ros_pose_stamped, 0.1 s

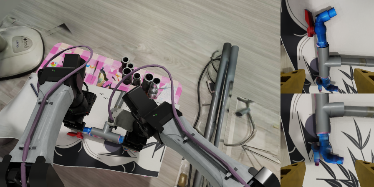R 252 55 121, 8 35 -93, 97 -24 -1, 66. L 294 213 139, -2 0 -100, 97 -22 -2, 64. Camera 63 29 828, 42 1 -91, 4 -100 1
right_pose: {position: {x: 0.2523, y: 0.0551, z: 0.1213}, orientation: {x: -0.773, y: -0.607, z: -0.143, w: 0.116}}
right_gripper: {position: 0.0655}
left_pose: {position: {x: 0.2939, y: 0.2127, z: 0.1387}, orientation: {x: -0.783, y: -0.623, z: 0.009, w: 0.004}}
left_gripper: {position: 0.0639}

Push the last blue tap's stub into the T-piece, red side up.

right_pose: {position: {x: 0.2518, y: 0.0567, z: 0.1331}, orientation: {x: -0.763, y: -0.615, z: -0.151, w: 0.128}}
right_gripper: {position: 0.0662}
left_gripper: {position: 0.0643}
